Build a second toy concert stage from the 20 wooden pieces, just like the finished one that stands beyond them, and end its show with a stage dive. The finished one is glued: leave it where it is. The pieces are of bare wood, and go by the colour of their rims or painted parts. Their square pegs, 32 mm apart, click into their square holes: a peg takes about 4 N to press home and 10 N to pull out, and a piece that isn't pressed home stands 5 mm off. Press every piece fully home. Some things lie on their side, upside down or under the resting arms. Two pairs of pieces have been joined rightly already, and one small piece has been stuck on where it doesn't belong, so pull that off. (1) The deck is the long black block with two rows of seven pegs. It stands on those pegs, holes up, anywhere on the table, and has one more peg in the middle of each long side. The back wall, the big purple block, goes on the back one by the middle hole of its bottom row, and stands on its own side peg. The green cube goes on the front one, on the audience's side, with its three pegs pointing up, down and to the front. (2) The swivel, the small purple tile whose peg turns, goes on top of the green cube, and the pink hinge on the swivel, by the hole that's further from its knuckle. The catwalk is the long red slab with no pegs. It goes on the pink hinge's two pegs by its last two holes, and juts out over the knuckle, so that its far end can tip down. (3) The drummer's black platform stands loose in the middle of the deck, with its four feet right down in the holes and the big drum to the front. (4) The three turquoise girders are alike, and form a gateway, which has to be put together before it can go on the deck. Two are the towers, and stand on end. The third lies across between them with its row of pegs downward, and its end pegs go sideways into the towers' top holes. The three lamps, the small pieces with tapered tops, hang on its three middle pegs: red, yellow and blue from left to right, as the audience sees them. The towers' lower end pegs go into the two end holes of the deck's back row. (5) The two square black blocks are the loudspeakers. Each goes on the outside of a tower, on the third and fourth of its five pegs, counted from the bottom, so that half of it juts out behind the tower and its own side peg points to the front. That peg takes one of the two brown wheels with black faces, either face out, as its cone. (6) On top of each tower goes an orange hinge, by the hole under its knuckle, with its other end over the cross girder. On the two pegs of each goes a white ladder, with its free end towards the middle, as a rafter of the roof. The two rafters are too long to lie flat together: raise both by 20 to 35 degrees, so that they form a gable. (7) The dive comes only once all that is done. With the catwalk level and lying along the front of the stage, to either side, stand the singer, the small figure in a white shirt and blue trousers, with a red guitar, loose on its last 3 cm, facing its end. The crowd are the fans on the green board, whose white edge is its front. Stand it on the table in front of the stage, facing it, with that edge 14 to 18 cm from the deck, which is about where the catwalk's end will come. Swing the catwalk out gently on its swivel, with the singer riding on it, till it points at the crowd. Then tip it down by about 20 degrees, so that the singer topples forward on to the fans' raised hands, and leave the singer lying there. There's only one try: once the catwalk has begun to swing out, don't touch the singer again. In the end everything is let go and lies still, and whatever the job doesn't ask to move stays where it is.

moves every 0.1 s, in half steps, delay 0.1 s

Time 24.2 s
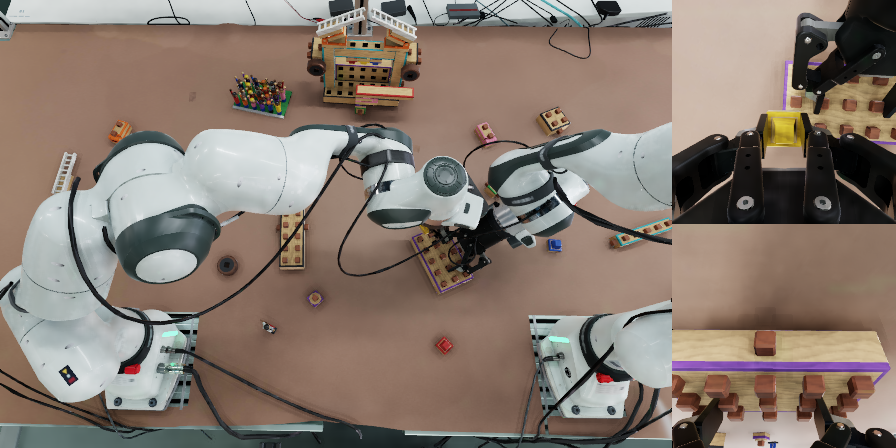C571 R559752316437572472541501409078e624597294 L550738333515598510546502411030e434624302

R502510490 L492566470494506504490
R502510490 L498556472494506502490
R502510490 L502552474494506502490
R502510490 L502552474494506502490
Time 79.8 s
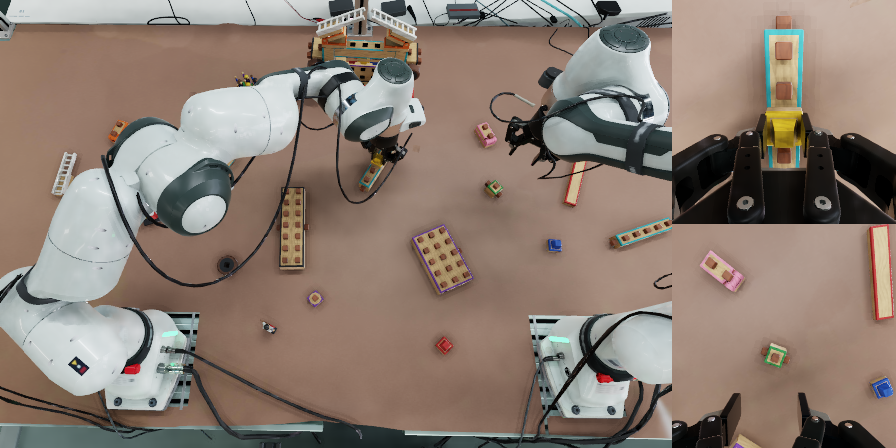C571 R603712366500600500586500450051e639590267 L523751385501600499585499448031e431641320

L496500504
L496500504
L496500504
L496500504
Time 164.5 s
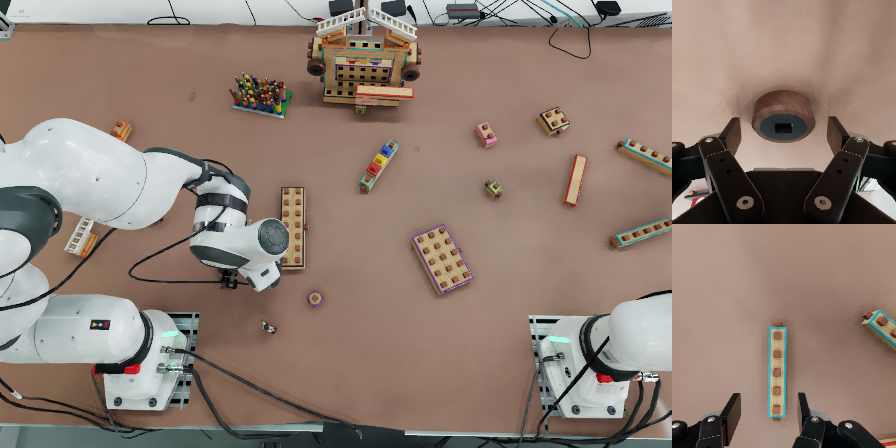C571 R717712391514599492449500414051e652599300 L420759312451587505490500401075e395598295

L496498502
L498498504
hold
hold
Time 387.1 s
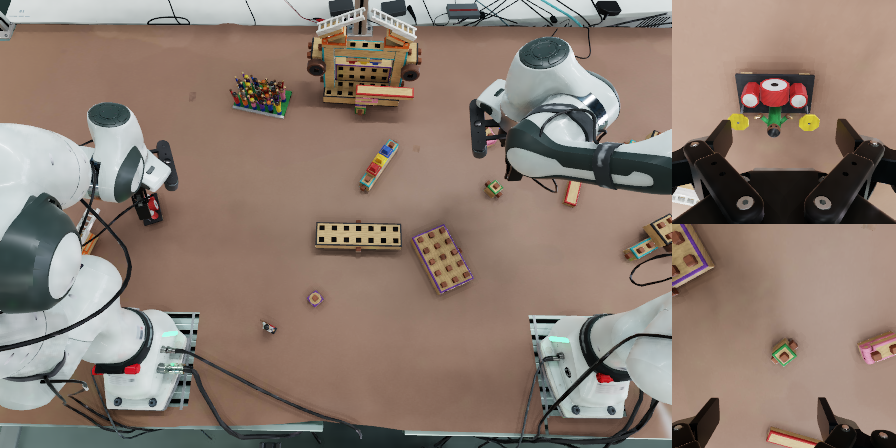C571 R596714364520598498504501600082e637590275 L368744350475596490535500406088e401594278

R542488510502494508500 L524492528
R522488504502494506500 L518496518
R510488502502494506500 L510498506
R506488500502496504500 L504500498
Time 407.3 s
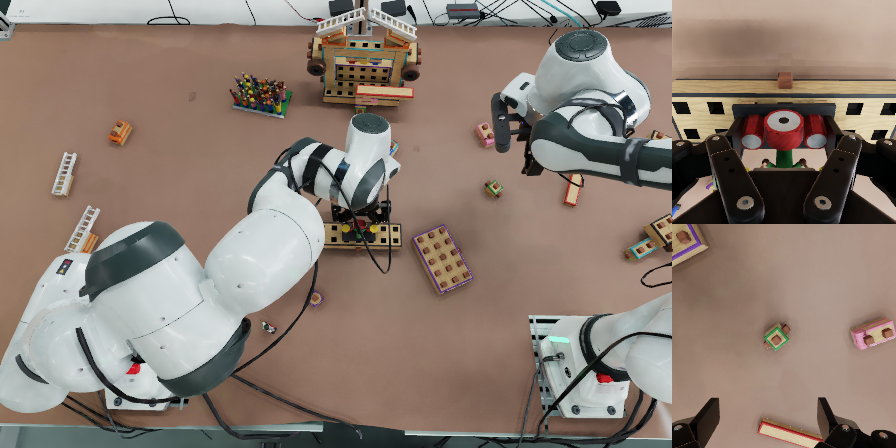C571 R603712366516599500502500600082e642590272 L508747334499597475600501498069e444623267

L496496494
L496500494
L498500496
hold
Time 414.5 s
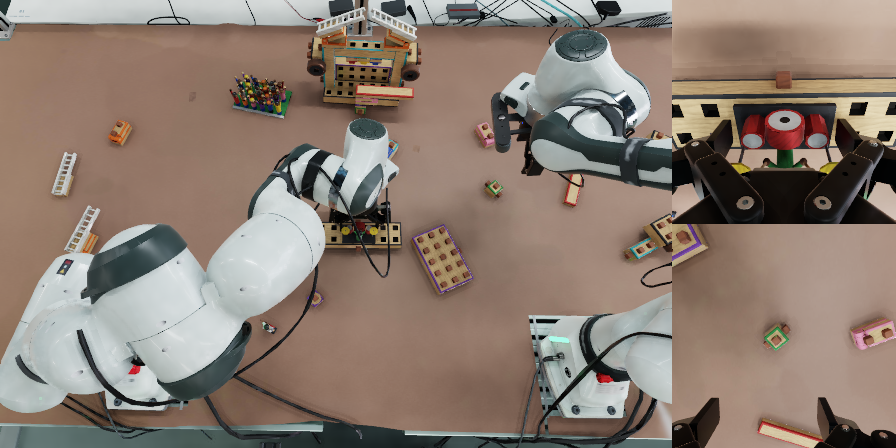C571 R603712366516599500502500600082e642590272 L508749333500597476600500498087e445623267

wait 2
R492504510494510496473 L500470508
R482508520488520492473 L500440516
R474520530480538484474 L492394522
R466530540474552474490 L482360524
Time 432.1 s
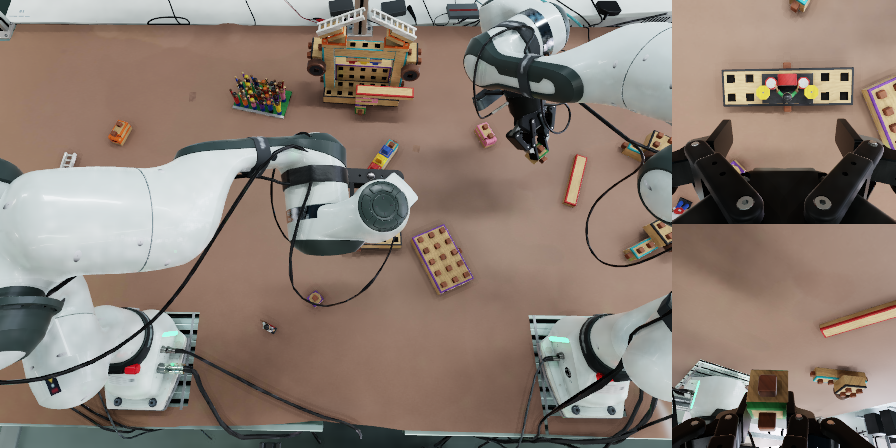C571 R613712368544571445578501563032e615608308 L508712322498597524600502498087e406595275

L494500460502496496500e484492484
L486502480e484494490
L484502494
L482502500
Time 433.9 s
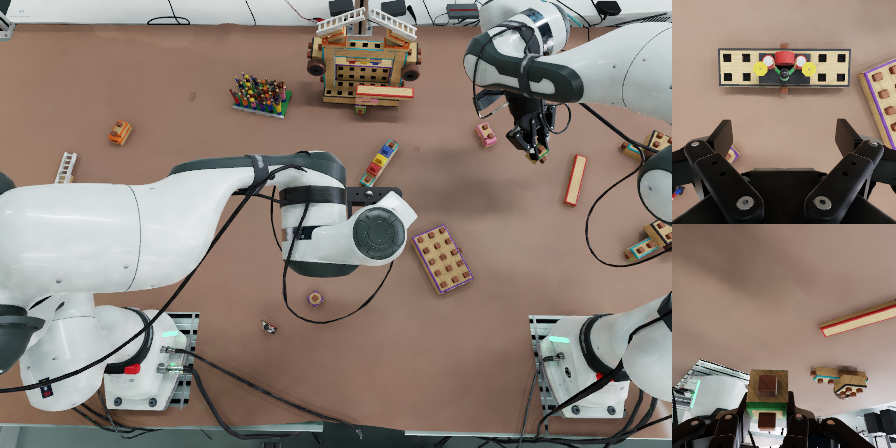C571 R613712368544570445578501563032e615608308 L508712315500597525600500500087e404594272

hold
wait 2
L504526500500500500460
L504550500500500500460
L502592500500500500460
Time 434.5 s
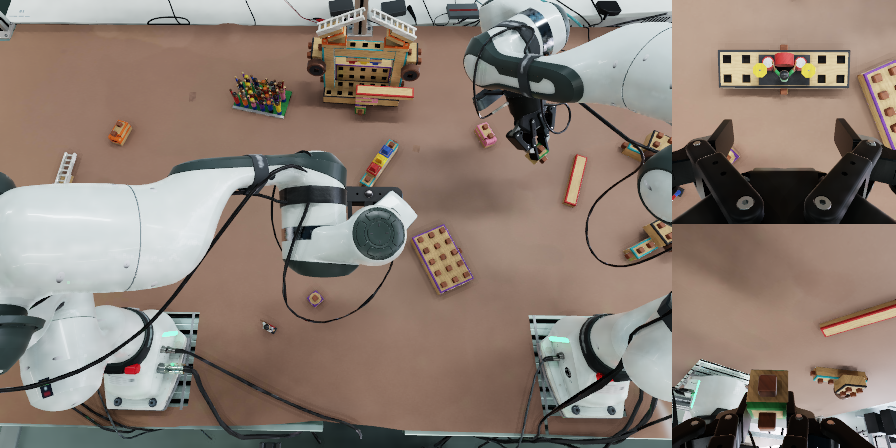C571 R613712368544570445578501563032e615608308 L508713315500597526600500500078e404595273

L500626500500500500467
L500634500498500502482
L502630498498500502492
L504600504
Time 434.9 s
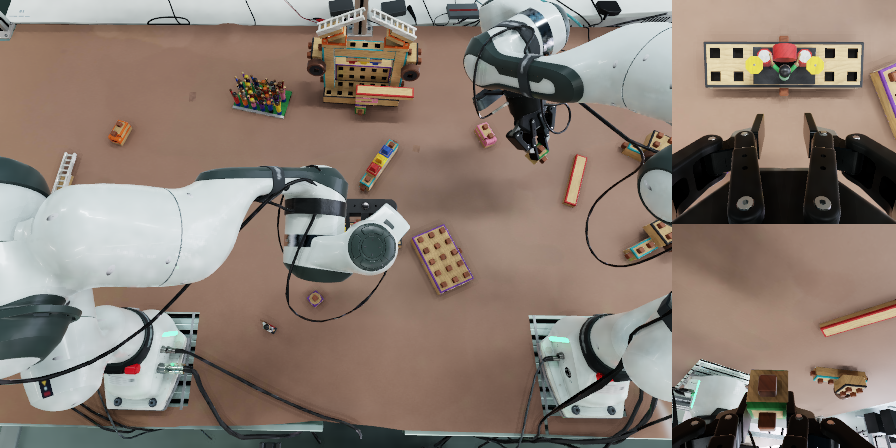C571 R613712368544570445578501563032e615608308 L508728315501596526600499500037e411597275

L506576508
L506542508
L506518506
L508504504
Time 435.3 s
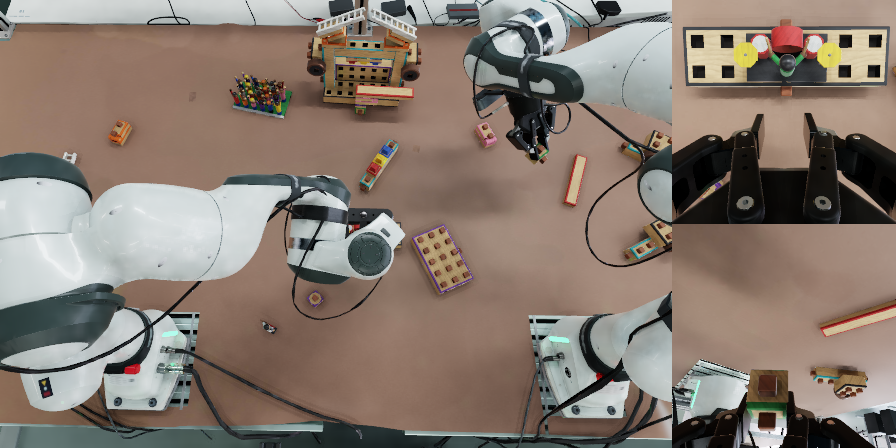C571 R613712368544570445578501563032e615608308 L507740315500597525600500499037e418601278

L508498504
L508498504
L508498504
L506500504
L504502504
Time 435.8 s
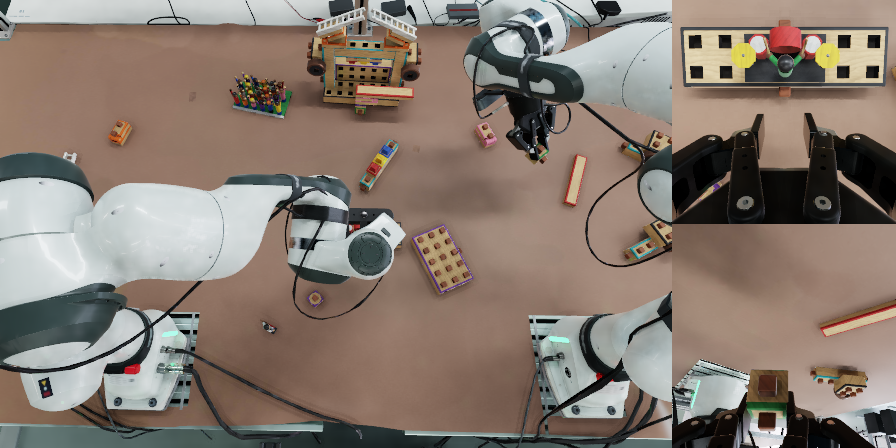C571 R613712368544570445578501563032e615608308 L508740316501597526600499499037e418601278

L502504502
L500504502
L500504500
L500504500
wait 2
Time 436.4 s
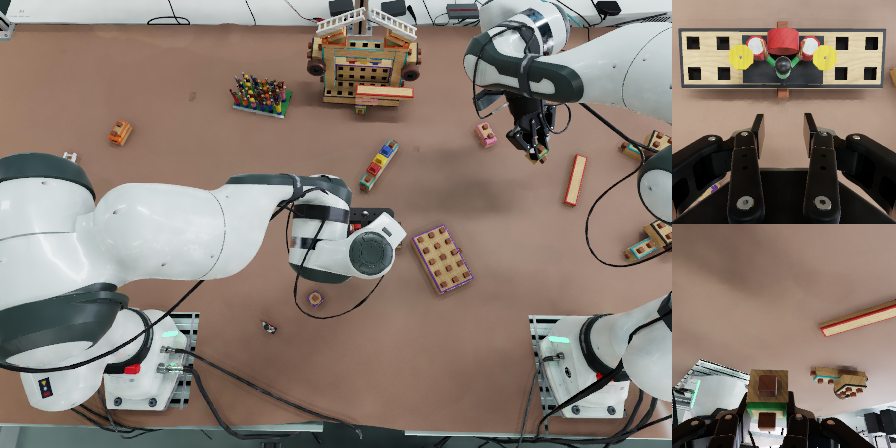C571 R613712368544570445578501563032e615608308 L509740316501597526600499500037e418601278

hold
hold
R470504496494492510490
R440508492488482518490
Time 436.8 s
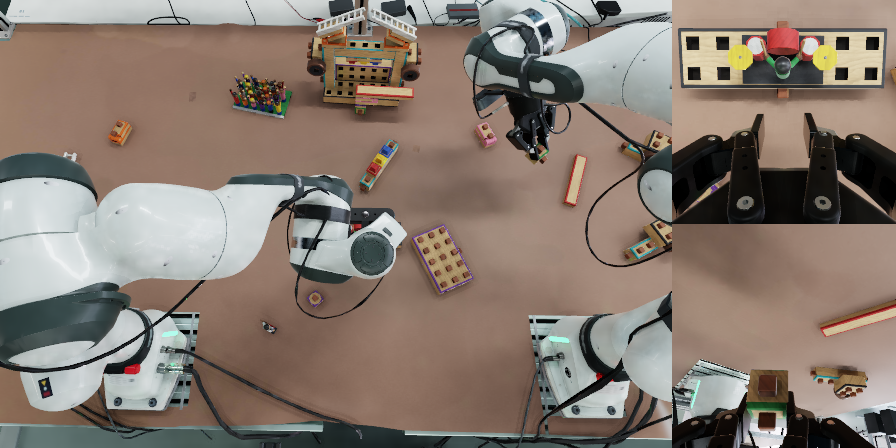C571 R613712367544571445578501563032e615608308 L509740316500597526600500500037e419602278

R400516487478468536490
R372522487470456548490
R364526489466448554490
R366532495464444558490
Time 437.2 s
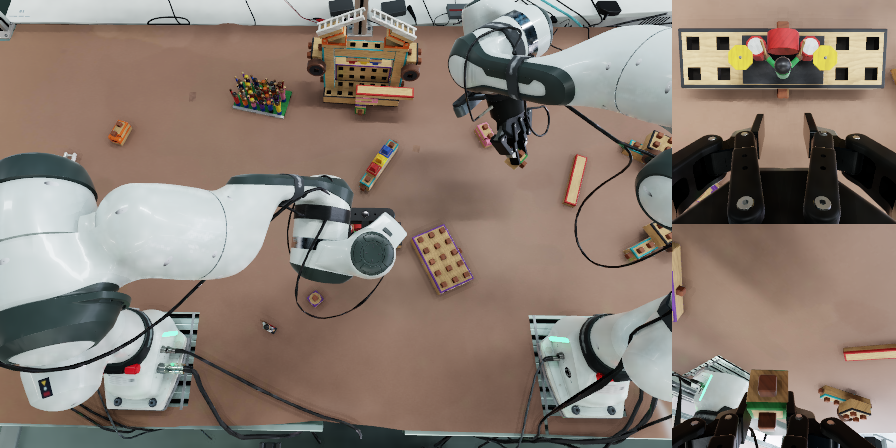C571 R596712363539573444561524575032e613609308 L509740316500597526600500500037e419602278

R374536497462442560490
R380538501462442560490
R384538501464442562490
R386536501466442562490
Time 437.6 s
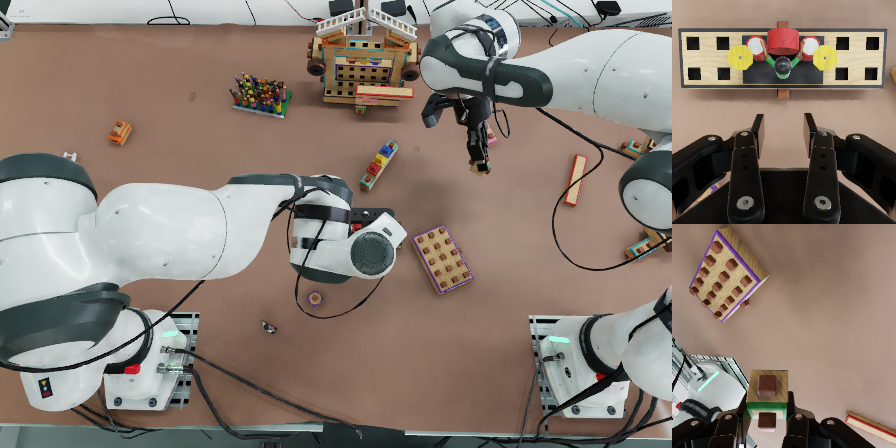C571 R579715361534575443530549582032e610612310 L509740316500597526600500500037e419602278

R388536499468442562490
R388534499469442564490
R386534499469440564490
R386536499471440566490
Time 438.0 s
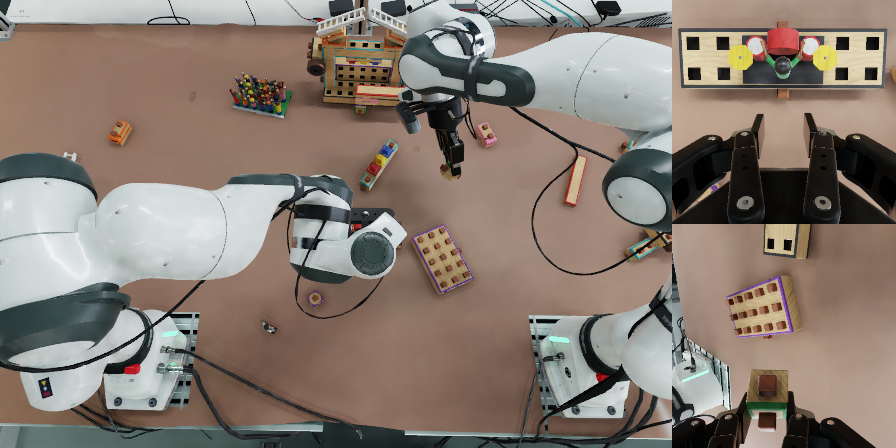C571 R560717359527576441481565574032e606618315 L509740316500597526600500500037e419602278

R382538499473440566490
R382540499475440566490
R378542501477440568490
R374544499477440568490
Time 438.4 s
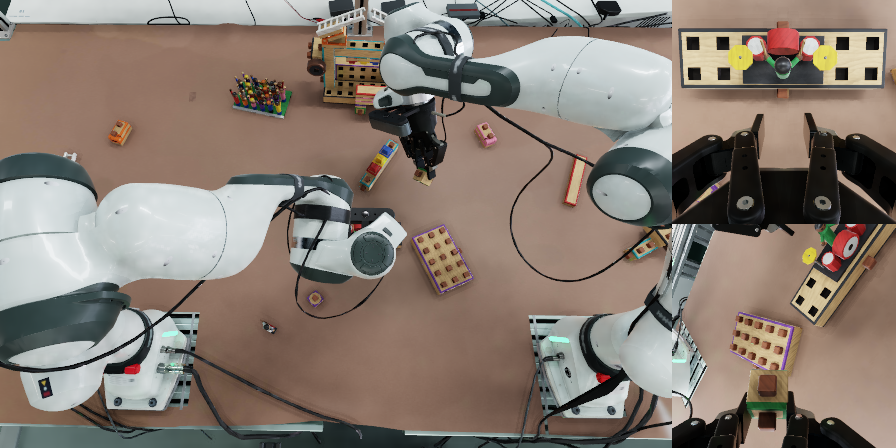C571 R546719357522576439444561556032e604623318 L509740316500597526600500500037e419602278

R370546499479440568490
R368548499479440570490
R370564499481442570490
R374578499483442570490
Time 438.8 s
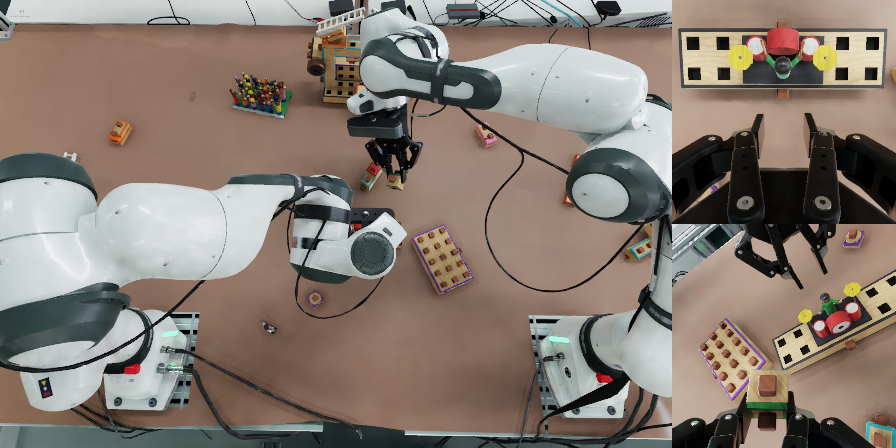C571 R528722355516577438413540527032e600631321 L509740316500597526600500500037e419602278

R388610499485444568490
R400636501487444564490
R424650499492460544490
R444656498498476526490
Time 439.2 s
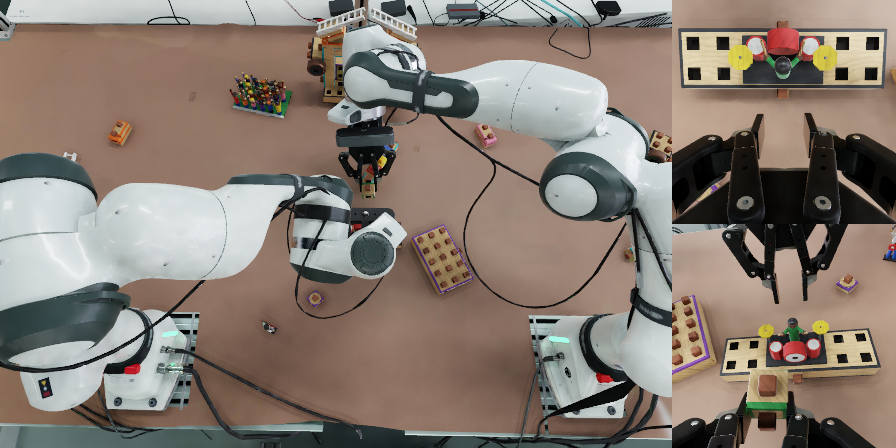C571 R513733353507576435400509499032e595644325 L509740316500597526600500500037e419602278

R462640490502486512490
R476620480504490506490
R486580484504492502490
R494550494506492500490
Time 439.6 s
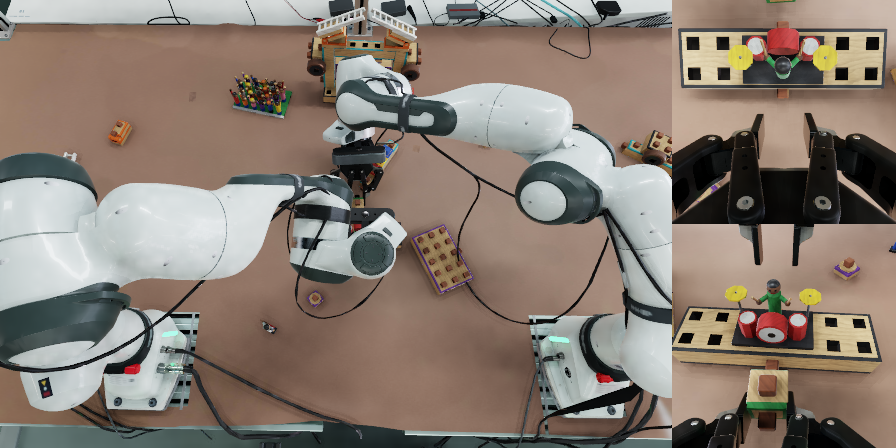C571 R507750351505574433400501494032e592656327 L509740316500597526600500500037e419602278

R498532500506492500490
R500526504506494500490
R500526504506494500490
R502528502506494500490
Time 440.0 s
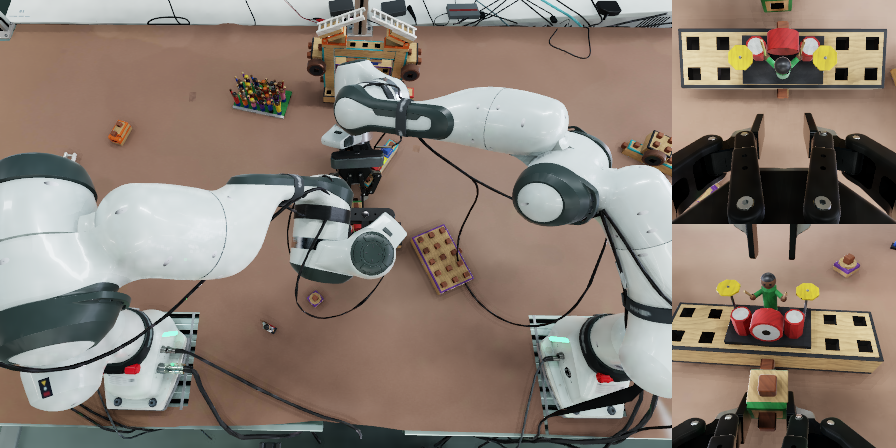C571 R507752350505574433400500493032e591657327 L509740316500597526600500500037e419602278

R500526500506494500490
R498522496
R498516494
R500508496
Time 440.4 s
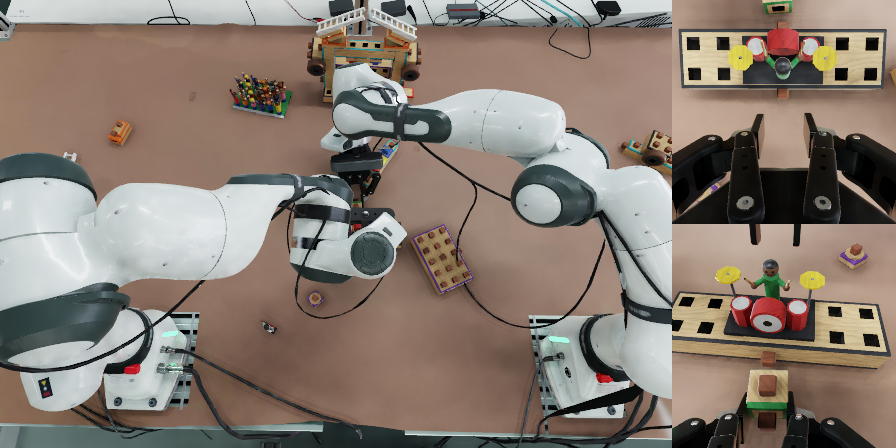C571 R506755350506576435400501491032e591658326 L509740316500597526600500500037e419602278

hold
R504498502
R504496502
R504496502
R504496502
R504496502
R504496502
R502496502
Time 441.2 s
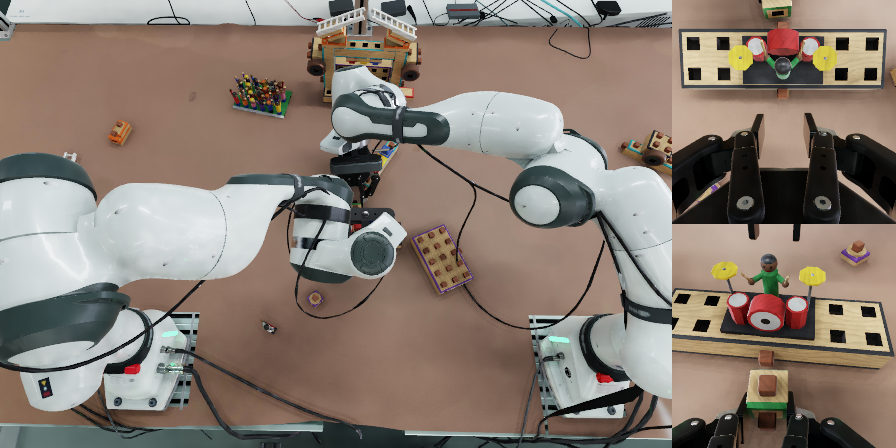C571 R506756350507576436400501491032e590658326 L509740316500597526600500500037e419602278

R502496500
R502496498
R500496496
R500496496
R500496496 L500518504
R502496498 L500536510
L502560516
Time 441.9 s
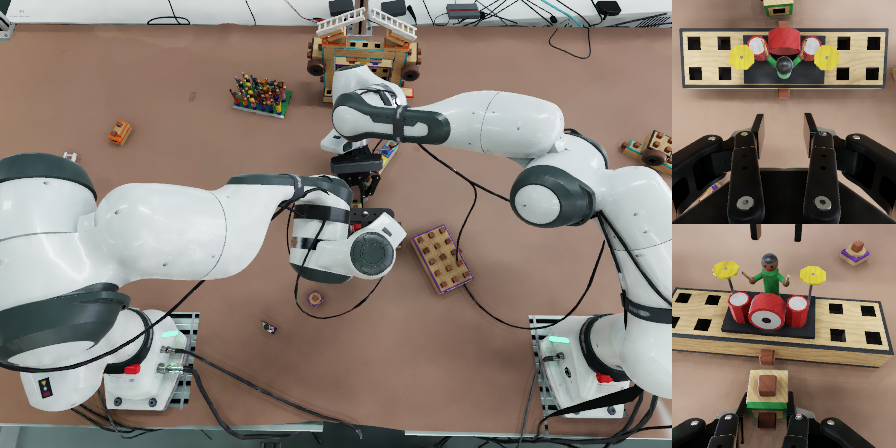C571 R506756351506576436400500491032e591658326 L508740316500597526600501500037e419602279

L506582524
L510590526
L512590526
L516574522
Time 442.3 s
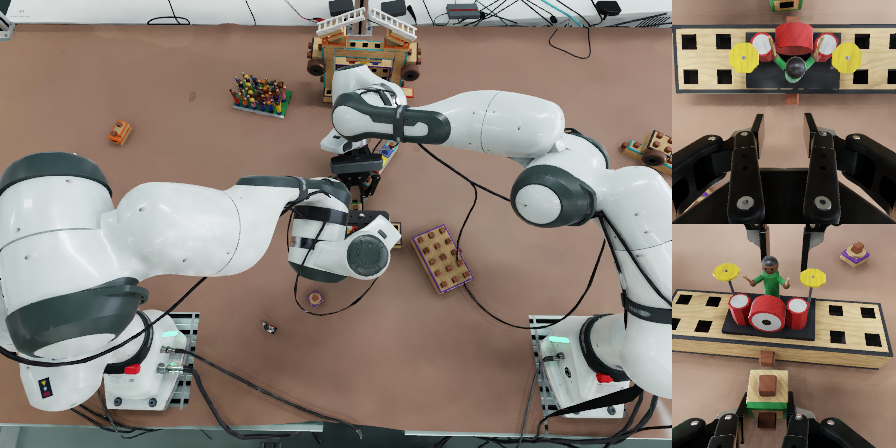C571 R506755350506576436400500491032e591658326 L506748318499597526600501500037e423604280

L522556520
L526534518
L528520518
L526514516
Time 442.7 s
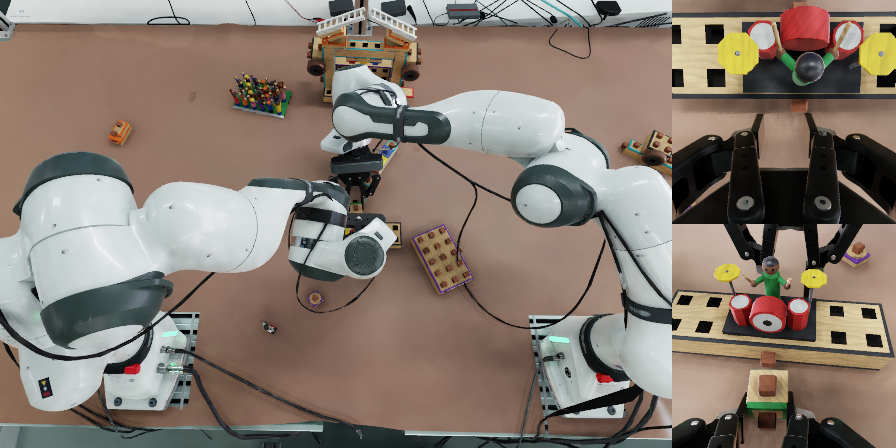C571 R507755350507576435400501491032e591658326 L505755319499597525600501500037e427607282

L524512516
L522514514
L522514514
L520514512
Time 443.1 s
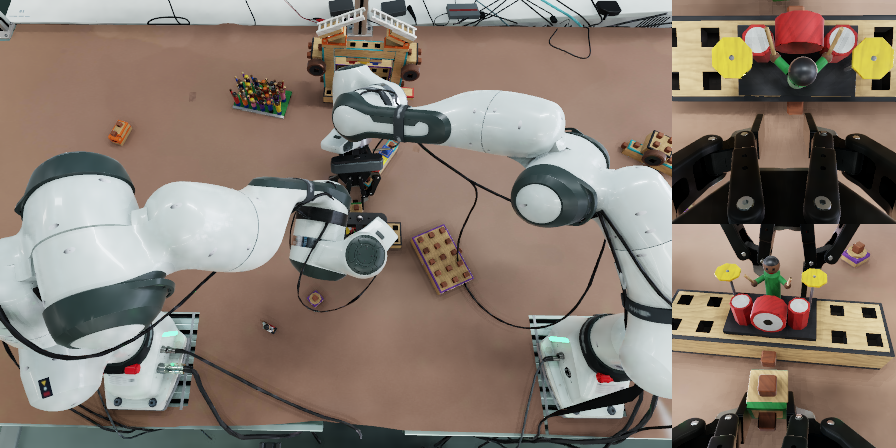C571 R507755350506576435400501491032e591658326 L506755319499597526600501500037e427608282

L514514508
L510510504
L504504500
hold
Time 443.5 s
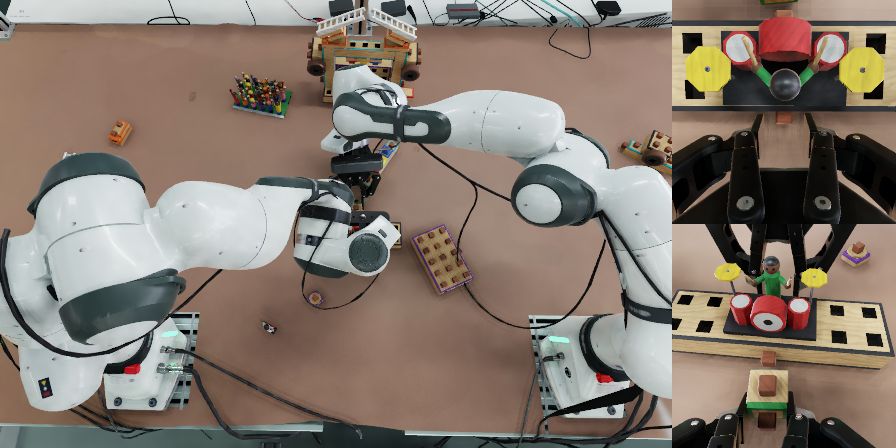C571 R507755350506576435400501491032e591658326 L508757321500597526600500500037e429610283

L498494498
L496494498
L496494500
L496494500
L496494500
L496494498
L496494498
L496494498
L496496498
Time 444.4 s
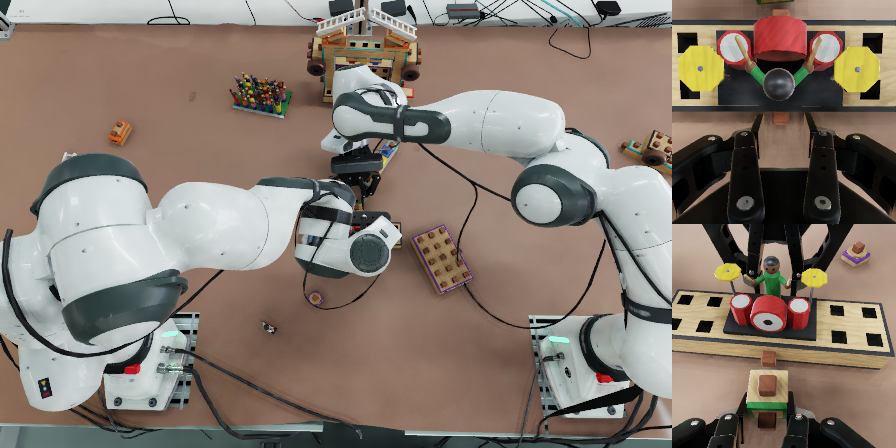C571 R507755350506576435400501491032e591658326 L509757321500597526600500500037e430610283

L494498498
L492500498
L492500498
L492500498
L494500498500500502463
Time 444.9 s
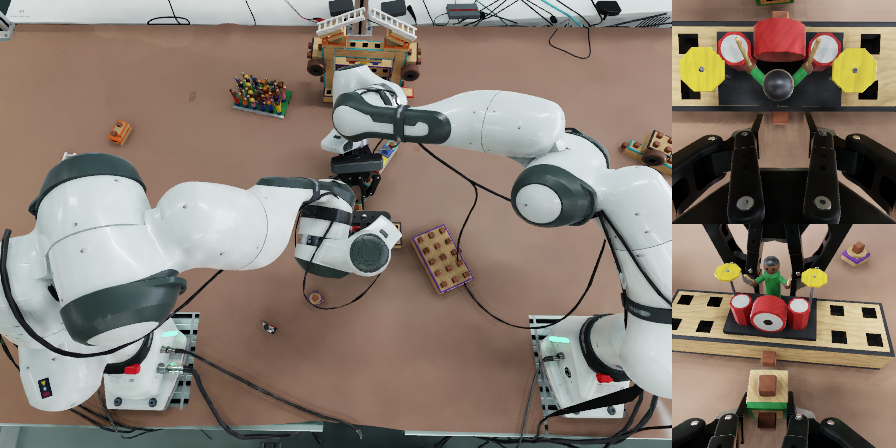C571 R507755350506576435400501491032e591658326 L509757321500597526600500500037e429610283

L496500498500500502463
L498500500500500502465
L498500500500500500480
L500500500500500500486
